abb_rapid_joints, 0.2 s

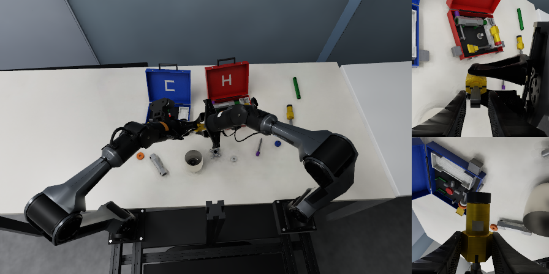R joints 39 94 -61 40 28 81, 287 24 166, 28 60 -75, -88 -14 -44, 33. L joints -33 71 -52 -17 33 -27, 268 58 201, 44 -61 -66, -18 -78 59, 24. Camera -153 26 922, 47 -3 -88, -5 -100 0
T_ROB_R: MoveAbsJ [38.5,94.0,-61.1,39.5,28.3,80.9], vmax, fine, tool0;
T_ROB_R: g_MoveTo 32.6;
T_ROB_L: MoveAbsJ [-33.4,70.9,-52.3,-16.5,32.7,-27.5], vmax, fine, tool0;
T_ROB_L: g_MoveTo 23.8;

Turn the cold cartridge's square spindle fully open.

T_ROB_R: g_MoveTo 18.2;
T_ROB_L: MoveAbsJ [-33.9,72.5,-52.1,-16.3,31.3,-27.8], vmax, fine, tool0;
T_ROB_L: g_MoveTo 24.3;
